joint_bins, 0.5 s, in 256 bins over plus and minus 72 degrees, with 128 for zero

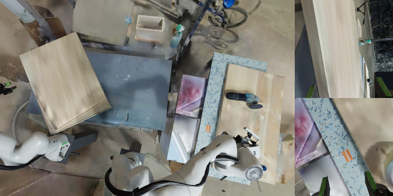R joints -56 9 -3 -104 20 130 -50, 390 -869 339, 38 -14 -92, -33 -94 0, 57. L joints 59 36 18 -107 -67 83 64, 361 720 147, 73 -62 -30, 19 -24 95, 87. Camera 368 -353 1287, 13 3 -99, 25 -97 0

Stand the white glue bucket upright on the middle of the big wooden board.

121 142 119 143 119 128 127 164 128 128 128 128 128 128 128 255
